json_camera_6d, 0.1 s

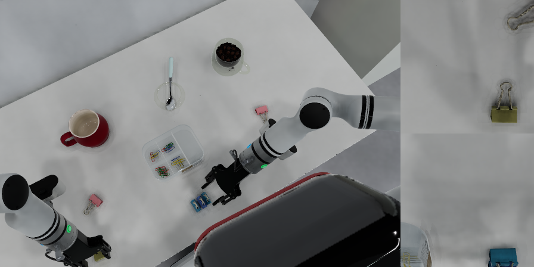R 31 147 748, -56 60 58, 55 79 -28, 41. L -241 287 694, 18 63 75, 90 -41 14, 46. Camera 806, 0 -32 -95
{"right": {"position": [0.031, 0.147, 0.748], "rotation": [0.617, -0.164, 0.770, 0.554, 0.785, -0.277], "gripper": 0.041}, "left": {"position": [-0.241, 0.287, 0.694], "rotation": [-0.398, -0.653, 0.645, 0.900, -0.414, 0.137], "gripper": 0.046}}

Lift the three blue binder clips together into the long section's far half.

{"right": {"position": [0.041, 0.132, 0.732], "rotation": [0.620, -0.172, 0.765, 0.554, 0.787, -0.273], "gripper": 0.042}, "left": {"position": [-0.241, 0.287, 0.694], "rotation": [-0.399, -0.651, 0.645, 0.899, -0.415, 0.137], "gripper": 0.046}}
